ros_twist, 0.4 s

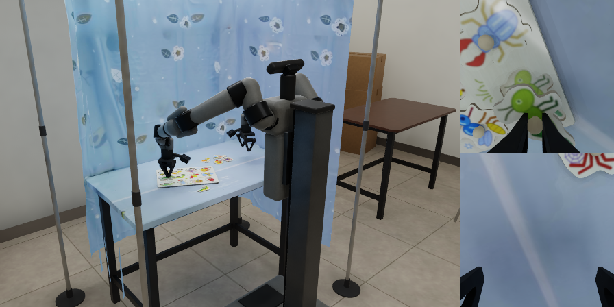R 514 -269 81, 0 0 -100, 94 -33 0, 88. L 505 242 55, 0 1 -100, -63 78 1, 11. Camera -1060 1173 820, 72 -61 -34, -65 -76 0

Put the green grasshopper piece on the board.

right_twist: {linear: {x: 0.000, y: 0.000, z: 0.000}, angular: {x: 0.00, y: 0.00, z: 0.00}}
right_gripper: {position: 0.090}
left_twist: {linear: {x: 0.002, y: -0.003, z: -0.032}, angular: {x: 0.00, y: 0.00, z: 0.01}}
left_gripper: {position: 0.004}
